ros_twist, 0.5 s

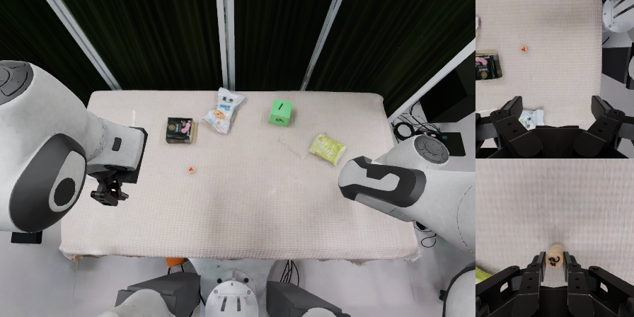R 423 -368 56, -1 0 -100, -100 -4 1, 22. L 330 253 317, 1 0 -100, -100 0 -1, 85. Camera 192 1 853, 35 3 -94, 9 -100 0

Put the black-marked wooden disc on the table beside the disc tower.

right_twist: {linear: {x: -0.012, y: 0.090, z: 0.039}, angular: {x: 0.00, y: 0.01, z: 0.00}}
right_gripper: {position: 0.013}
left_twist: {linear: {x: 0.000, y: 0.000, z: 0.000}, angular: {x: 0.00, y: 0.00, z: 0.00}}
left_gripper: {position: 0.085}
